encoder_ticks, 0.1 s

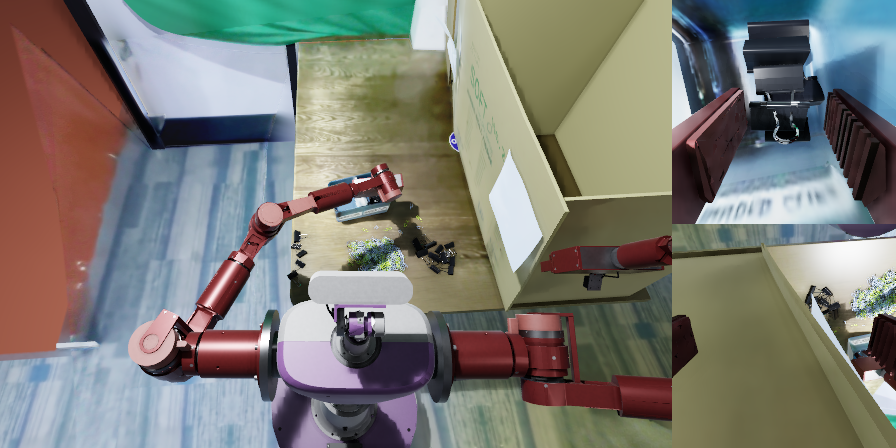R joints 109 22 -45 -115 136 114 -135, 186 -472 443, 31 5 -95, -2 100 5, 92. L joints 2 114 22 -38 -88 64 -73, 637 -106 54, 35 -6 -94, 9 -99 10, 39. Camera -181 38 1262, 50 0 -87, 0 -100 0
3284,2295,1535,735,3591,3343,516,92,2068,3346,2295,1619,1041,2772,1221,39

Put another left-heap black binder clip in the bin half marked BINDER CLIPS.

3284,2295,1535,735,3591,3343,516,92,2057,3344,2288,1612,1038,2781,1220,38
